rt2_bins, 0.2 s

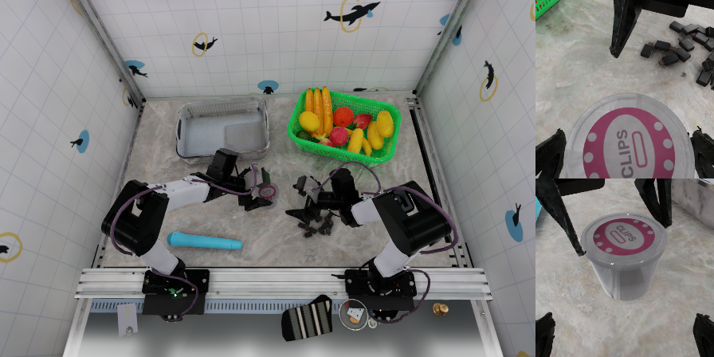R 249 -56 66, 23 89 -40, 96 -26 -3, 92. L 271 32 82, 12 -80 -59, -99 -15 0, 83. Camera -176 -29 971, 48 5 -87, 2 -100 -5

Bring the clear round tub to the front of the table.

0 128 128 128 128 128 128 0 128 128 128 128 128 129 66
